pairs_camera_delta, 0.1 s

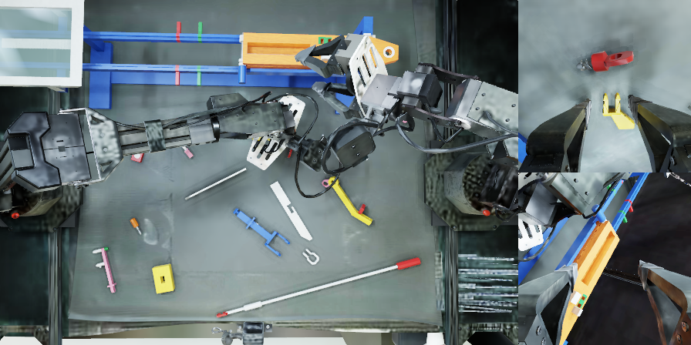R 77 -146 562, -73 -30 61, -45 -46 -76, 60. L 31 -77 827, 6 7 100, -52 85 -3, 38. Camera 839, 0 -2 -100

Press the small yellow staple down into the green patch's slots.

R: position x=+0 y=+0 z=+0 grip=+1 | L: position x=-1 y=+1 z=+3 rotation rx=+0.1 ry=-0.2 rz=+0.0 grip=+1
